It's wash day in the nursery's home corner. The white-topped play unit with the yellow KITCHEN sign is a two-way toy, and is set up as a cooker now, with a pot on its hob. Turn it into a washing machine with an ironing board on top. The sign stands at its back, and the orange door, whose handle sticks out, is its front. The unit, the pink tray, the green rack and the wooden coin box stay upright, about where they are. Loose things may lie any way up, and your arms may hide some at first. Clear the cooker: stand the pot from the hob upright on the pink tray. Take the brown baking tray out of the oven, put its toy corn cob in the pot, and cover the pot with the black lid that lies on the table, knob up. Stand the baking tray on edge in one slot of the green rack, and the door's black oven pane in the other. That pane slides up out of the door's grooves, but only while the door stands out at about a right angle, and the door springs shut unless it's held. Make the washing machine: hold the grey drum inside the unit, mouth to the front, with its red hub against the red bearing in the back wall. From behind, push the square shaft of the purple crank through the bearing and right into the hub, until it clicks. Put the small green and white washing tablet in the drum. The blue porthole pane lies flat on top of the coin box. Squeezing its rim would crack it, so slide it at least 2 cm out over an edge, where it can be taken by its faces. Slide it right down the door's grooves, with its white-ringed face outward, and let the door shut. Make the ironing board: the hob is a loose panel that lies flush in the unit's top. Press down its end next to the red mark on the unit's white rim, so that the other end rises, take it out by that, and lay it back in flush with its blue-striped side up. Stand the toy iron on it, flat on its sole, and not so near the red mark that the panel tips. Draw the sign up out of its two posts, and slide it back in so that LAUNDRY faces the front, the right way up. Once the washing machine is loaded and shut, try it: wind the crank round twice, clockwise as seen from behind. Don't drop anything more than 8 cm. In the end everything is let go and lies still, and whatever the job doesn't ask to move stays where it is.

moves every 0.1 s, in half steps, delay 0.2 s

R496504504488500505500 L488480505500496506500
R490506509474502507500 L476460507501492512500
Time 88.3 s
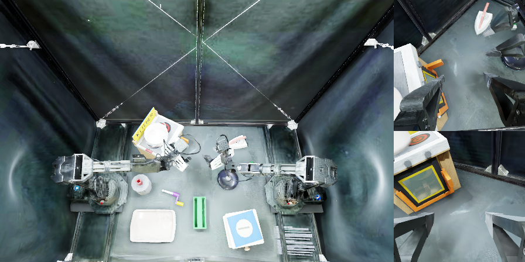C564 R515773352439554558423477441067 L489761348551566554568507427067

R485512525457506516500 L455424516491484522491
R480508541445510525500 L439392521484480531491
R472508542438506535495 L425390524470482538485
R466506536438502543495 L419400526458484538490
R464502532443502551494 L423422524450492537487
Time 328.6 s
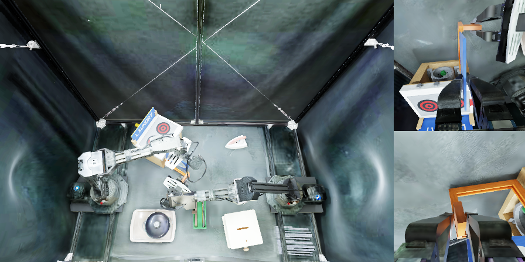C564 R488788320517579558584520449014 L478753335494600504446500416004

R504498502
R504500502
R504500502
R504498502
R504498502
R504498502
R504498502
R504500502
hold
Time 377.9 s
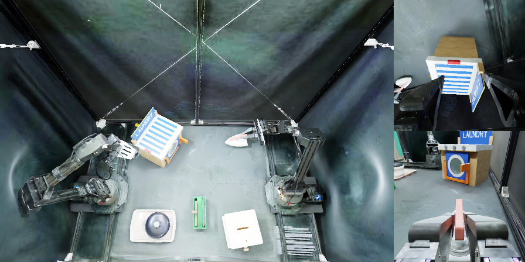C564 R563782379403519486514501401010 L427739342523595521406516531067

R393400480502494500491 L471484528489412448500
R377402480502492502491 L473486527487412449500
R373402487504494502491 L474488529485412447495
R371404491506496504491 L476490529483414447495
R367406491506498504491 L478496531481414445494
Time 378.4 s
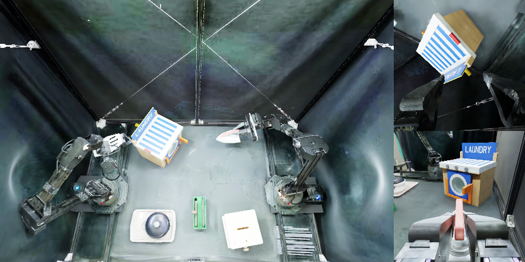C564 R543763376403520483517499402010 L420734348540584535421552466066

R365410489504498504491 L480496533481416443500
R363412489504496504491 L480502535479416441495
R361414489504496506491 L480502535477418439500
R357426489504496506491 L482508537475422437500
R355438490 L482512539475424437500
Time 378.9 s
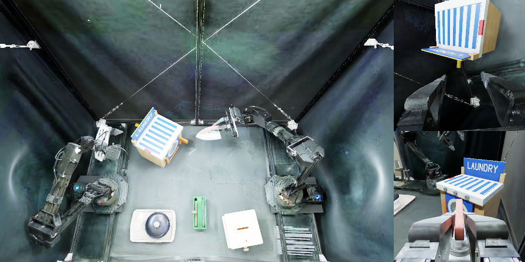C564 R514747373404520480521501402010 L414733354546572552486563424058

R351448488502496504491 L486516541470424433495
R351452488 L488518541470426431495
R349460488502496504491 L488524541468430430494
R349464486502496504491 L490528543466432430500
R359474485504496504491 L490534545462434428495
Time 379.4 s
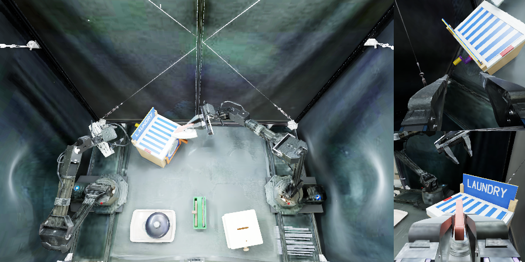C564 R482740371405519477524500403010 L411736362548561563557533425052

R369480487504496506491 L494538546460436428500
R406488501504498506491 L492544546458438428500
R438494509504500506491 L494546546456440428500
R461496520504502506491 L494552546454440428500
R467494524504502506491 L498554546452442428500
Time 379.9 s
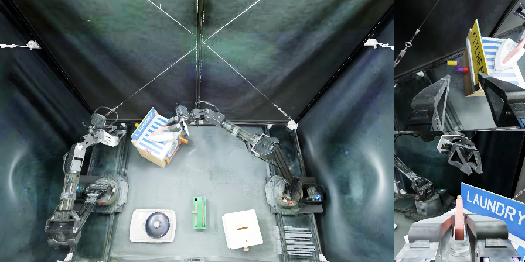C564 R457744368406520473528501404010 L411744371548555568588471461047

R479486515 L500560546450442431500
R490472507502502506491 L500562546448442433500
R496464504502502506491 L502568546447442437500
R498466502 L506572546445442439500
R500464500 L514574537455456452500
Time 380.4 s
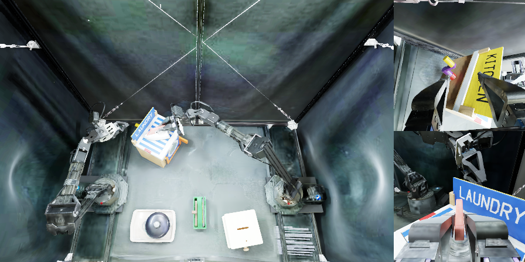C564 R453748372406520474527501404010 L412756381548556567561424520047

R500464500 L520572531466468466500
R500464500 L523564521481484483500
R500464500 L525556515492494492500
R500464500 L516534505
R500464500 L506518500
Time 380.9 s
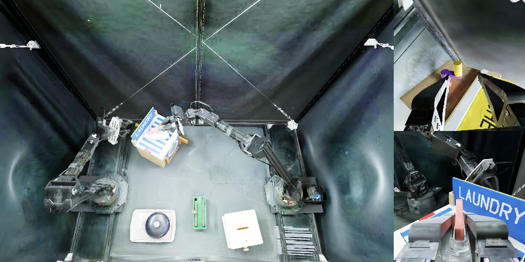C564 R453748372406520474527501404010 L416770388548560564534420550047

R500466500 L502506498
R502472500 L500504498
R502478498 L500502496
R502476498 L500502496
R502478498
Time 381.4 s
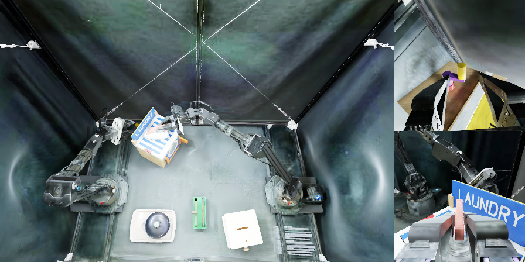C564 R453746372405519474526502404010 L416772389548560564533420551047

R502478498 L502502496
R502476498 L502502496
R502478498 L502502496
R502478498 L500502496
R502478498 L500502496
R502478498
R502478498
R502478498
R502482498
R502486498
R500490498
R500490498
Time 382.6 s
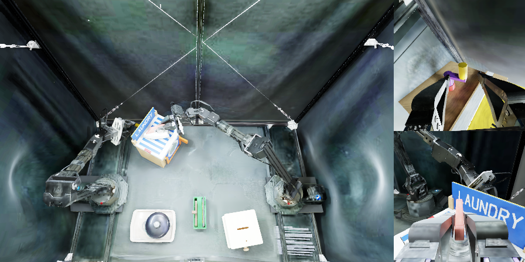C564 R453745372405519475526502404010 L416773388548561563533421551047

R500490498
R502490498
R502490498
R500492498
R500492498
R500492498
R500498498
R502504500500502502491
R502510500
R502516498
R500512498
R500512496
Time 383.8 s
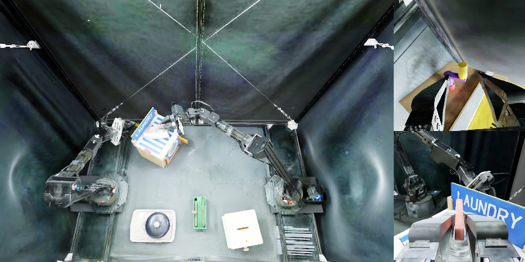C564 R453746372405518476525502403010 L416773388548560564534420550047

R500516496
R500518496
R500520496
R500524496
R500526496
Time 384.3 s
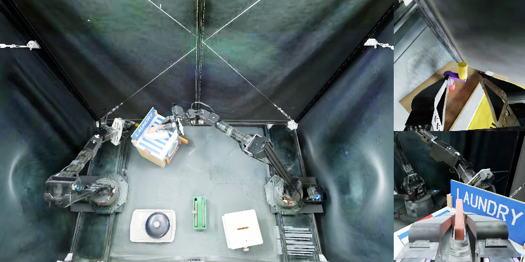C564 R453747373404517476525503403010 L416773388548560564534420550047

R500524496
R500518496
R500500500500500500491
R500500500
hold
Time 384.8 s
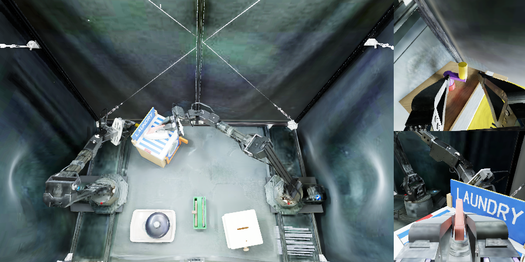C564 R453748373404516476525502403010 L416773388548560564534420550047

hold
R500502500500500500514 L511510511
R500504500500500500505 L521522519
R500504500500500500517 L525526527
R500506500500500498511 L526524531
R500508500500500498521 L520516529
R500508500502500500515 L517510527
R514486501502500498509 L509504520
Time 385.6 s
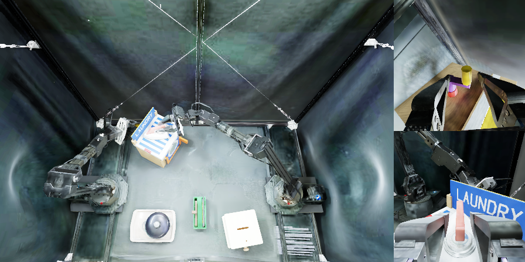C564 R453747373404516476524502403033 L421779392548561563535421551047

R526462505 L505498514
R550458507 L501492510
R569472516 L500492508
R575486524 L500492508502498500460
R567492525 L501492510504498500460
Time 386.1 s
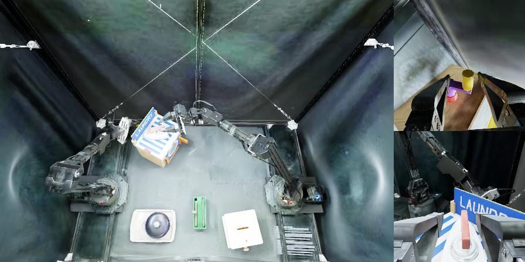C564 R458740371404516475525503403041 L422780393548561563534421551047

R555498517 L502492508502498500467
R532504506 L504494506502500500485
R528508505 L500494506502500500485
R526510507 L500494506502500500485
R528508509 L500494504
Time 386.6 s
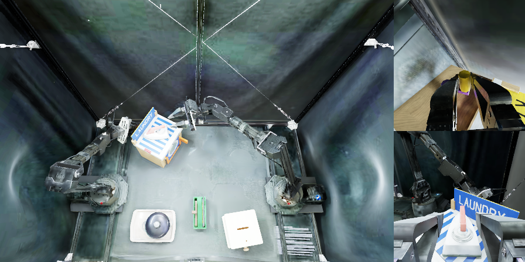C564 R468736374404516476524503403041 L422780393547561564534421551016

R527508513 L500494506
R523510511 L500494504
R522510509 L500494504
R522512509 L500494504
R520512509 L500494504
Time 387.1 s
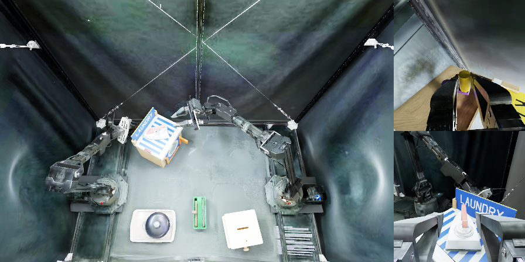C564 R472734375404516476525503403041 L422779393547561564534421551016

R515514509 L500494504
R508514508 L500496504
R506518508 L500496504
R506518506 L500494504
R506518506 L500494504
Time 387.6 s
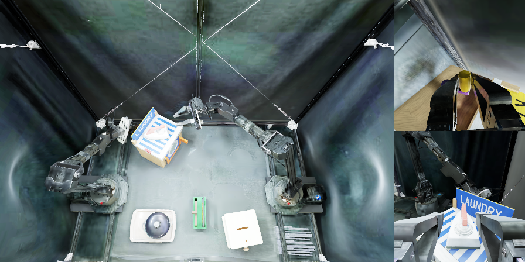C564 R474734375404516476525503403041 L422779393547561564534421551016

R506520506 L500496504
R506516508 L500496504
R506516508 L500496504
R504516508 L500496504
R506516508 L500498504
R504518506 L500496504
R504516508 L500496504
R506516508 L500496504
R504518506 L498496504
R504516508 L500496504
R504518506 L500496504
R504516508 L498496504
R504516508 L498496504
R504520508 L498496504
R504516508 L500496504
R504518506 L498498504
R504518506 L498496504
R504516508 L500496504
R504516508 L500498504
R504516508 L500496504
R504518506 L504494502
R504518506 L510492499
R504516508 L512492495
R504516508 L512490495
R504516508 L507492490
R504516506 L505492484
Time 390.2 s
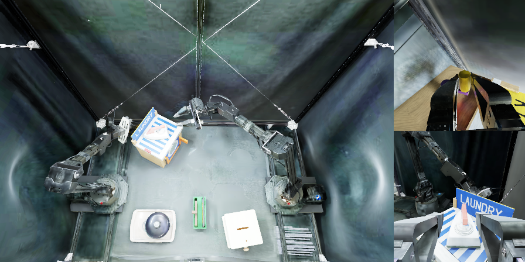C564 R475734375404516476525503403041 L422779394546561564534421551016

R504516506 L501494472
R504514506 L496494466
R502514504 L494502460
R502512504 L492510460500506498490
R500510504 L494518462500506498490
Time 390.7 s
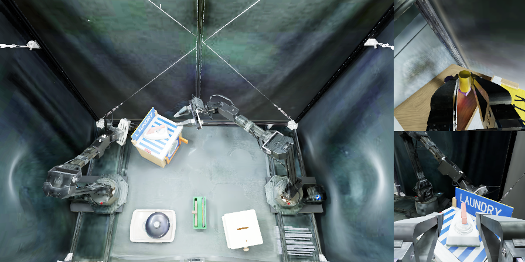C564 R475734375404516476524503403041 L420779389545561565533421552016

R500510504 L494526462502506500490
R500510504 L496534468
R502512504 L497540474
R500510504 L501546482
R500510502 L503552488496502498490
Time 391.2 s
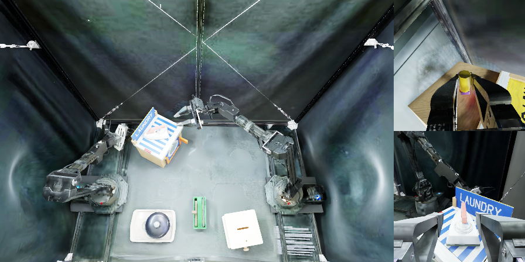C564 R475734376404516476524503403041 L417783384546560566534420549016

R500508502 L510552495496502496490
R500510502 L514546503496502496490
R500510502 L521538513498502494490
R500510502 L523534519
R500510502 L527526525
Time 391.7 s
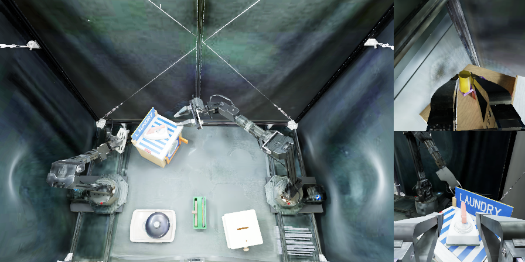C564 R475734376404516476524503403041 L417794385546561565534421551015

R500508502 L530518528
R500508500 L532508532
R500508500 L534502534
R498506500 L534490536
R498504500 L536482536
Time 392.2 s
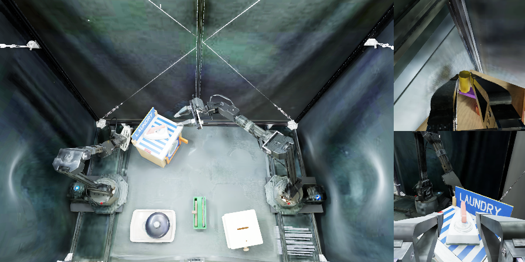C564 R475735376404516477524503403041 L421798392546562564533421552015

R498506502 L536474530
R498504500 L533466524
R498504500 L529458517
R498504500 L529452513
R498504500 L526446505504506500490
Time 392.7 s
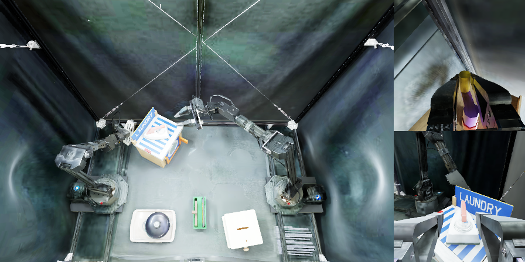C564 R475735376404517477524503403041 L424794399546562564533422553015

R498504500 L522446497504506500490
R498504500 L517448485504508500490
R498504500 L515452479502508500490
R498504500 L511458471502508502490
R498504500 L506462466502508502490
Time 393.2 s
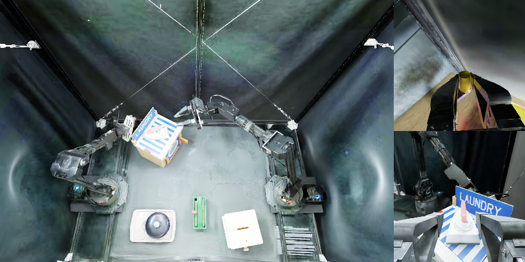C564 R475735376404517477524503403041 L425784399545561565532421553015

R498504500 L502470460502506500490
R498504500 L498476456502506498490
R498504500 L496486454500506496490
R498504500 L495492452500506498490
R498504500 L496502454502506498490
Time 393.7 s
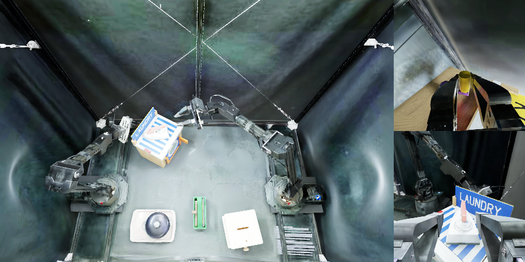C564 R475735376404517477524503403041 L422779393545561565533421552015

R498504500 L494508454502506498490
R498504500 L496518458502508498490
R498504500 L496526462500508498490
R498504500 L500532468500506498490
R498504500 L501538472
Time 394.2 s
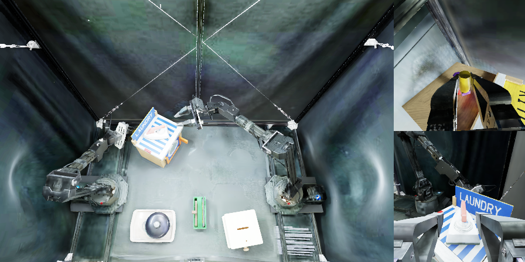C564 R475735376404517477524503403041 L418781386546561565534420551015

L503546480
L507554486496504498490
L512552495
L516548501
L523540511
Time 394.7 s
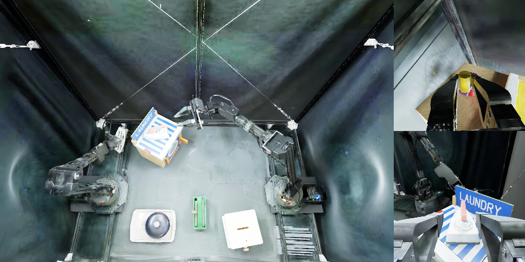C564 R475735376404517476524503403041 L416790384545561565534421550015

L525534517
L529526524
L532518528
L534508532
L536502532
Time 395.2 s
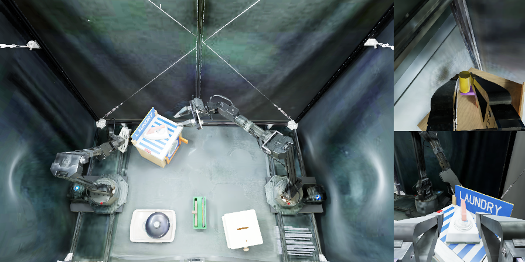C564 R475736376404517476524503403041 L419797389546562564533421552015

L538490534
L536482532
L536472528
L535466526
L533458518502506498490
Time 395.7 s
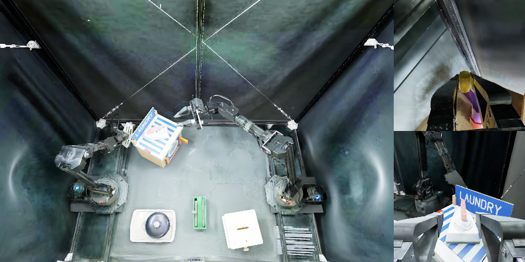C564 R475736376404517476524503403041 L423797396545562564533422553015

L531452512504506498490
L526448505504506500490
L522446497504506500490
L517448485504508500490
L515452479504508500490
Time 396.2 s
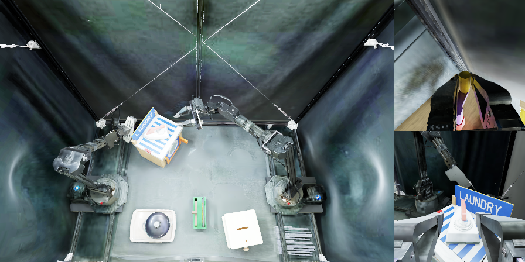C564 R475736376404517476524503403041 L425788400545562564532421553015

L511456471504508500490
L506462466502508500490
L500470460
L498476456
L496486454
